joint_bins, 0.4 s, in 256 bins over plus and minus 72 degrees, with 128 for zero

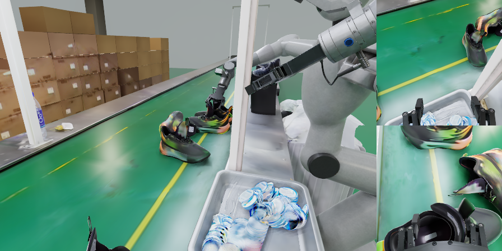R joints 100 58 -127 -75 65 -15 55, 488 -207 150, 16 77 -62, 99 -10 13, 63. L joints 70 47 -106 -122 -57 58 -64, 255 425 377, 76 -31 -57, -37 -93 0, 70. Camera 249 939 463, 30 -89 -34, -95 -32 0

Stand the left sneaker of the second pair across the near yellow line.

124 125 129 141 131 122 136 232 128 128 128 128 128 128 128 255
